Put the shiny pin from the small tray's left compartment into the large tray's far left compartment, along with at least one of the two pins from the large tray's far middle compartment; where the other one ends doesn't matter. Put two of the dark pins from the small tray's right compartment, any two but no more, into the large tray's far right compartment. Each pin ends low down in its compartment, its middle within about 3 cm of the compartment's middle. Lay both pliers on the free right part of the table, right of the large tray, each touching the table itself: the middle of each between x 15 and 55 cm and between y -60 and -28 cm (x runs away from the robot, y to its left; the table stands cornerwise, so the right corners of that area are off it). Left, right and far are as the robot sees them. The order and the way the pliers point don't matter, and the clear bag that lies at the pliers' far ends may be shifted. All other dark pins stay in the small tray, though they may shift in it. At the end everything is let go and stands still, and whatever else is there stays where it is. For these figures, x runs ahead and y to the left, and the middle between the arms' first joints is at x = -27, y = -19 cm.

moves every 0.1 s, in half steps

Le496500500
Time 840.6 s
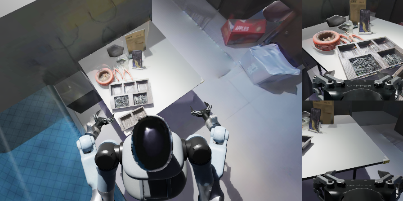C572 R578785338476556580595495532104e574751190 L418788326521556580597497476104e433751182

L500500500498504504500e486496499
L500500500499510506500e470492501
L500500500497514510500e454488503
L496502500495516515500e442482504
L498502500496520517500e428476507
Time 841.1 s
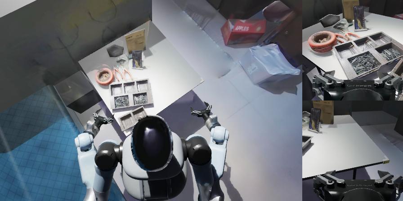C572 R578785338476556580595495532104e574751190 L418787326525560576594504466104e423748183

L498502500494524519500e417470512
L498504502492528521500e407466519
L500502504492532523500e400460528
L500502504492536525500e397450534
L502502504493538527500e394444545
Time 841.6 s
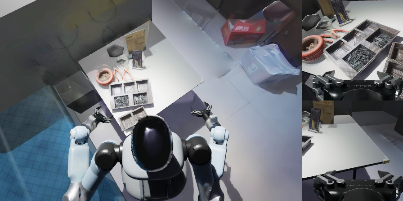C572 R578785338476556580595495532104e574751190 L418788327532569565580517443104e401740188

L505504506491540527500e393438555
L511504507491542527500e394432569
L513504509491544529500e400428582
L519504506491546529500e407424594
L521504510491550529500e414422607
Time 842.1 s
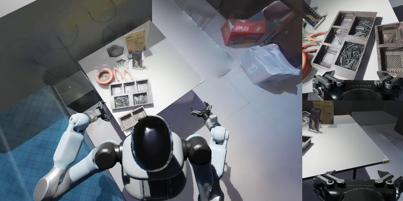C572 R578785338476556580595495532104e574751190 L423788329534583544541529413104e373720210

L525506508489550529500e426420622
L529506509489550529500e439420631
L535508507489552527500e453424637
L539508506491552527500e470428642
L543510506491552527500e485430646
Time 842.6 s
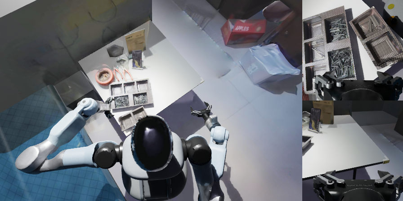C572 R578785338476556580595495532104e574751190 L432790331527594521490524403104e360700245

L550512501490554525500e501438649
L548512501490552523500e515442645
L550512497492550523500e530448642
L552514495492550523500e542456637
L557514488492550521500e553464631
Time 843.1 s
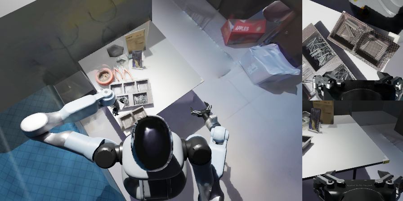C572 R578785338476556580595495532104e574751190 L446793330511599503443509418104e366687282

L557514490494546517500e560470621
L555514486494544517500e565476610
L551514485494542517500e570482601
L553514483495540513500e571488589
L547514483495534511500e568492576
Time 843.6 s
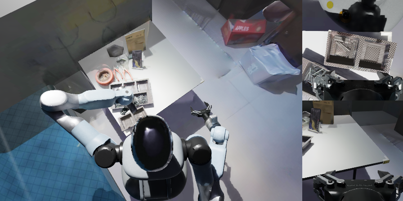C572 R578785338476556580595495532104e574751190 L458796326499600497418497443104e382681307

L542512482495530511500e567496566
L539510484497528510500e562498556
L533508485499524508500e553498543
L525506487498518504500e541500532
L517504490498512502500e528500521
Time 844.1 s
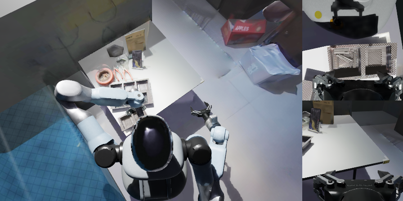C572 R578785338476556580595495532104e574751190 L467799322490599495407489464104e396680320

L512504495498508502500e520502514
L506502497e509502507
hold
hold
hold
hold
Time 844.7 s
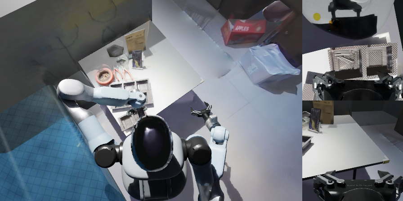C572 R578785338476556580595495532104e574751190 L468799321489599495407488466104e398681321

L498510502500500500460
L494520503500500500460
L492526501500500500460
L492526499500502500460
L494526499500502500460
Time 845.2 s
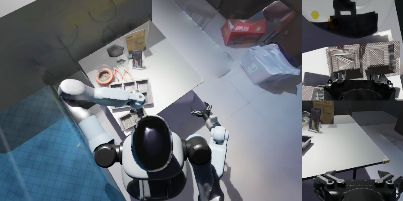C572 R578785338476556580595495532104e574751190 L467804322489599496406488467042e398683322

L494526499500500500468
L494526499500500500483
L494526499500500500494
L496528498
L496528498
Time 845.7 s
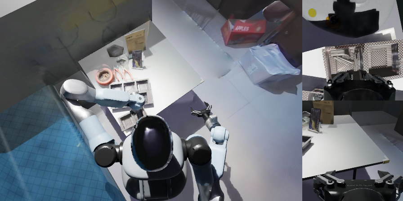C572 R578785338476556580595495532104e574751190 L466810322489599496406489468018e399686323

L496526498
L496522498
L496516498
L498514498
L498514498
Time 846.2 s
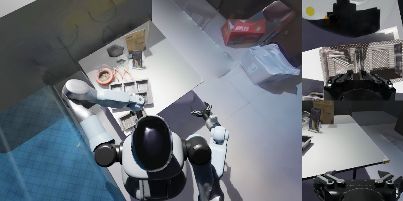C572 R578785338476556580595495532104e574751190 L466814322489599496406488468018e399689324

L498514498
L498510500
L498508500
L498510500
L498508498
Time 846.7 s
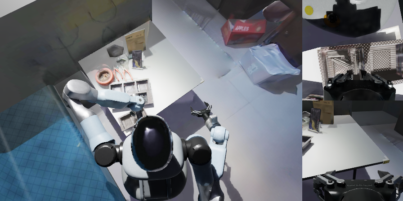C572 R578785338476556580595495532104e574751190 L465817322489599496406488468018e400691324

L498504498
hold
hold
L500504500
L498506500500498500500
L498506500
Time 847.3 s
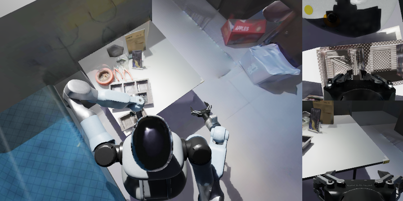C572 R578785338476556580595495532104e574751190 L465818322489599496406488467018e400691324

L500506500
L500508500
L500508500
L500506500
L500506500
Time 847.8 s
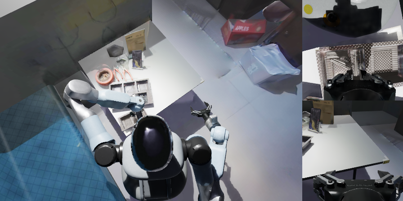C572 R578785338476556580595495532104e574751190 L465819322489599496406488467018e400692325

L500508500
L500508500
L500500500
hold
L500498500
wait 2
L500500500
L500502500
L500502500500500500482
L500502500500500500482
L500502500500500500491
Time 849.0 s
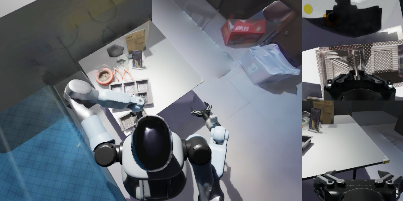C572 R578785338476556580595495532104e574751190 L465820322489599496406488467007e400692325

L500502500500500500494
L500502500500500500494
L500502500500500500494
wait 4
L500470502
L500440504
L510428541502506496494
L516436575501512494494
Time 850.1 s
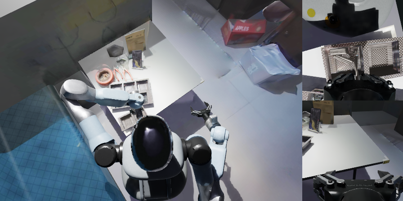C572 R578785338476556580595495532104e574751190 L466810326490599495405489471007e399686323

L515460589504508496494
L513482585504506498494
L514492575502506498494
L509494547
L509496547502502498494
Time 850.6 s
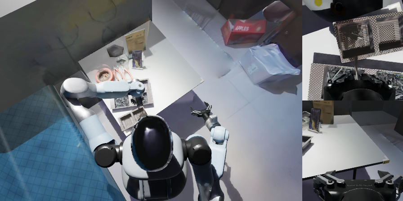C572 R578785338476556580595495532104e574751190 L469806343493600497403492476007e401684324

L514498559500506496494
L516498575502506496494
L509498547
L509498547502504498494
L514500559500508498494
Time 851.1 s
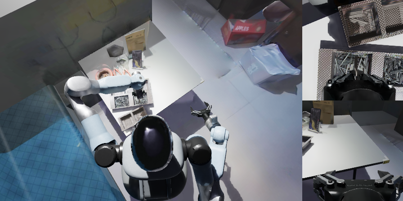C572 R578785338476556580595495532104e574751190 L472806356495600497402495482007e405685326

L516498577502506498494
L509498549
L507498550502504498494
L514500559500508496494
L516498577502506496494
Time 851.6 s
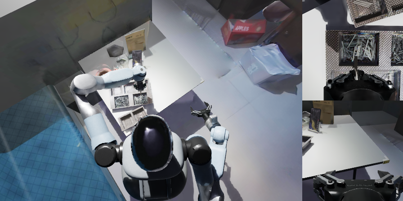C572 R578785338476556580595495532104e574751190 L475806371497600498401497488007e411687330

L507498550
L507506546502502498494
L513516553502506498494
L512518555502506498494
L508524539
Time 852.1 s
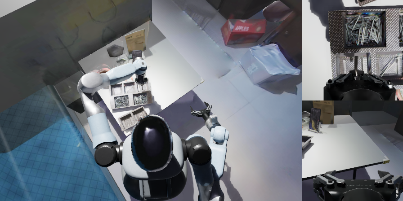C572 R578785338476556580595495532104e574751190 L477809384499600499400499492007e417691333

L503530528502502498494
L504528516e504532504
L501524506
L502520502
L502516502
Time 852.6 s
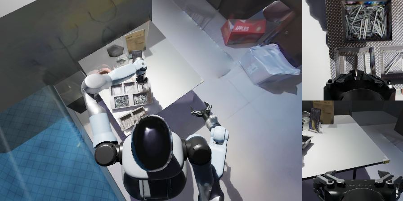C572 R578785338476556580595495532104e574751190 L477816387500600500400500493007e418697334

L502510502
L502508500
L500510500
L500512500
L500512500
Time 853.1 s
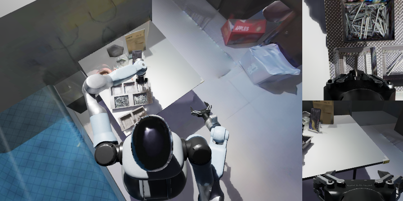C572 R578785338476556580595495532104e574751190 L478818387500600500400500493007e419699334

L502510500e498518498
L502506500e496516498
hold
L496498502
L496498502
L496498500
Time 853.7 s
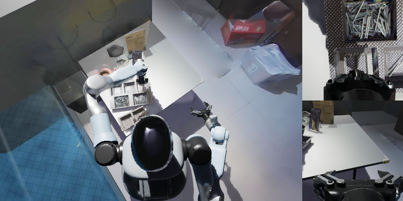C572 R578785338476556580595495532104e574751190 L478820387500600500400500493007e419701334

hold
hold
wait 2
L500498500500502500514
L500500500500502500509
L500500502500500500506
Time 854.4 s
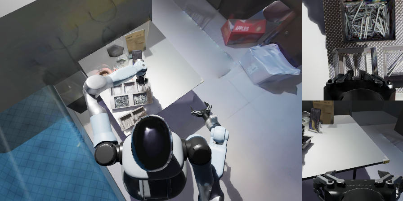C572 R578785338476556580595495532104e574751190 L478820387500600500400500494015e418701334

hold
hold
hold
L500470498500504500500
L498440498500506500500
L477434494500520498500
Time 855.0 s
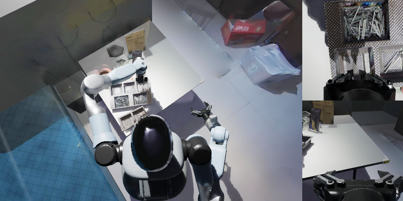C572 R578785338476556580595495532104e574751190 L477814386500600499400500496015e417698333

L460446486500532498500
L444468480500536500500
L443480476500538500500
L437492470500536500500
L421492476501536506500
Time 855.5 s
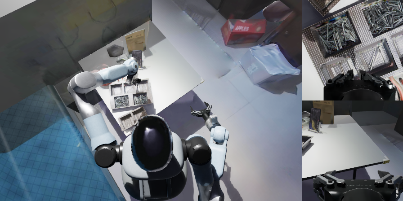C572 R578785338476556580595495532104e574751190 L465806381503600499405503532015e412678328

L417504474501536508500
L425512475501536506500
L458512478498520502500e501478492
L472520485498516500500e514486501
L477528490500522500500
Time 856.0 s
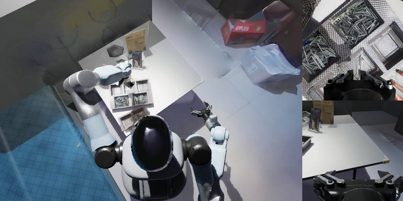C572 R578785338476556580595495532104e574751190 L452809377500600500416501555015e415668326

L473530487500518502500
L485528489498508500500e527496509
L493526493e541492512
L490518501
L492512501
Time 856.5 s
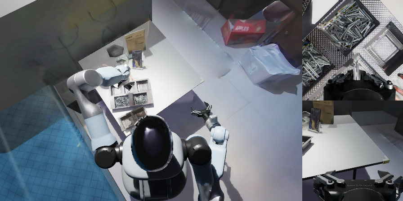C572 R578785338476556580595495532104e574751190 L449815375500600499419501559015e419669328

L498512498
L500514500e525498508
L498514500e527498509
L496508500
L496508502
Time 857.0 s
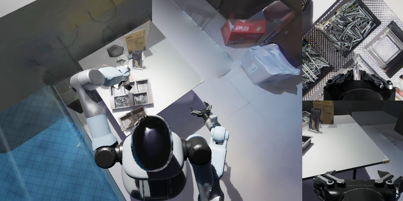C572 R578785338476556580595495532104e574751190 L449817375500600499419501559015e422669329

L500510500
L500508498
L500504500
L498502500
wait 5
L500504498
L500506496502498502500
L500508496
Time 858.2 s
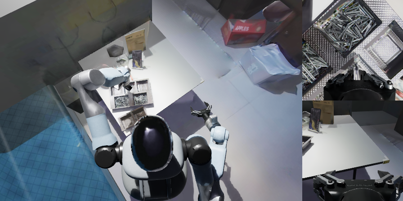C572 R578785338476556580595495532104e574751190 L449819375499600500419500559015e422670330

L502508496
L500506498
L500506500
L500500500
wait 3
L500504500
L500506500
L500506500500500500485
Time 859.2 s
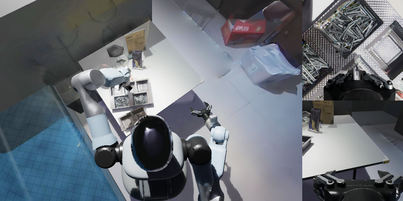C572 R578785338476556580595495532104e574751190 L449820375499600500419499558011e422670330

L500506498500500500486
L504504496500500500493
L504504496
L502504496
L502502496
L504502496
L502502496
L502502496
L502504496
L502504496
L502502496
L502502496
L502502496
L502474496498498498498
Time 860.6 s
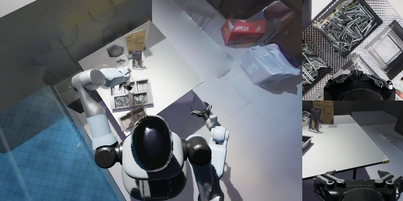C572 R578785338476556580595495532104e574751190 L449819375499600500419499558003e422670329

L502446496498494498498
L492442505502478500498
L488454503502466500498
L480464496500464500498
L472468499500464500498e494470482
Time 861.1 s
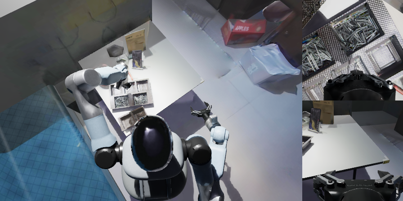C572 R578785338476556580595495532104e574751190 L446809374500600499407500536003e420662325

L465476495500464500498e492476485
L459482496500462502498
L459490494500462500498
L457494496500464500498
L457500494500462500498
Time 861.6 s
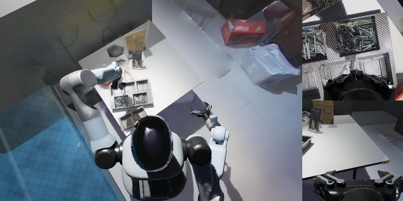C572 R578785338476556580595495532104e574751190 L437806372501600498400501502003e417659323

L459502496500462500498
L463512494500462500499
L466518497500462502499e469516495
L473528495500464502499e472526501
L488532499502464498499
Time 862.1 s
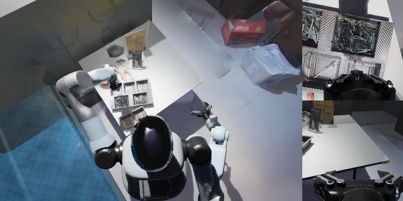C572 R578785338476556580595495532104e574751190 L429811371500600499405500468003e412662322

L494520499500478498499
L494516501500492500499
L496518504
L498520500
L498512504500498500499
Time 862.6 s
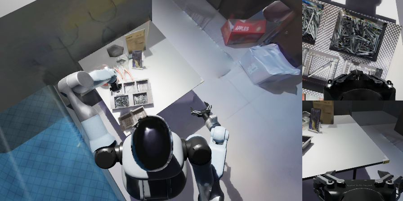C572 R578785338476556580595495532104e574751190 L429816370501600499408500461003e411666324

L500508504
L500508504
L502510504
L502506504
L502506504
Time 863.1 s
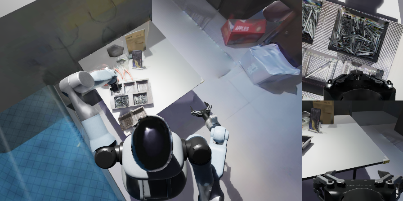C572 R578785338476556580595495532104e574751190 L428819370500600498408500460003e411668324

L502508504
L502506504e492508499
L503500506e492506497
L500498504
L498498504
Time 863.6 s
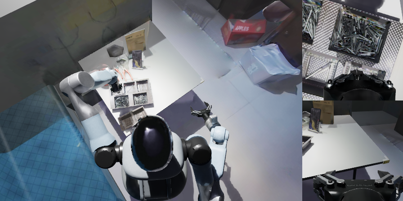C572 R578785338476556580595495532104e574751190 L429820371501600498408500461003e411669325

L498498502
L498498502
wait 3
L498498502500500500516
L498498502500500500516
L500500502500500500512
hold
hold
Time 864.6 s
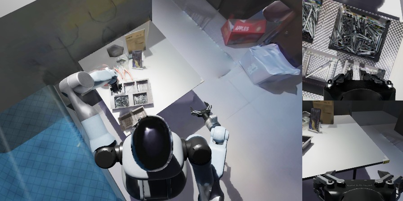C572 R578785338476556580595495532104e574751190 L429819371501600499408500460017e410669325

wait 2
L502472496500496498500
L501442494500494498500
L506436483498482496500
L511448467495468492500
L513468452493464493500
